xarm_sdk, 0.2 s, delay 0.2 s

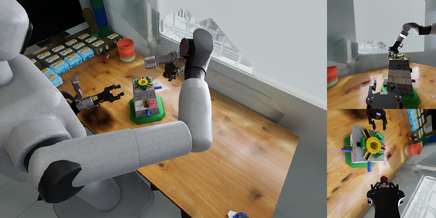R 527 -12 192, 6 56 -83, 47 71 51, 9. L 345 142 107, 93 -35 9, -35 -94 0, 51. Camera 49 -447 735, 45 43 -78, 69 -73 0
right.set_servo_cartesian([526.6, -12.3, 192.2, 148.1, -12.9, 154.3])
right.set_gripper_position(105)
left.set_servo_cartesian([345.1, 142.0, 106.9, 0.6, -84.9, 159.0])
left.set_gripper_position(618)

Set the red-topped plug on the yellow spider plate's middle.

right.set_servo_cartesian([493.9, -6.2, 234.0, 152.0, -26.0, 144.0])
right.set_gripper_position(0)
left.set_servo_cartesian([345.1, 142.1, 106.8, 0.8, -84.9, 158.7])
left.set_gripper_position(626)
